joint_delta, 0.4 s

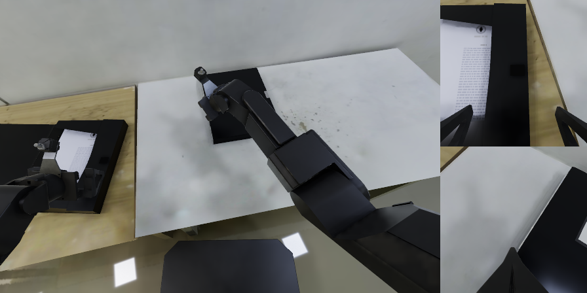R joints -33 -5 31 -62 -14 15 53, 655 73 84, 46 45 -76, 70 -72 0, 0. L joints -25 -48 1 111 45 12 -42, 419 397 93, 62 -3 -78, -5 -100 -1, 99. Torso joints 60. Base. Camera 216 29 575, 50 0 -86, -2 -100 -1

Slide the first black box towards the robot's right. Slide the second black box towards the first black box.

R488499534506475486492500 L498498505495507499500501 B500500500
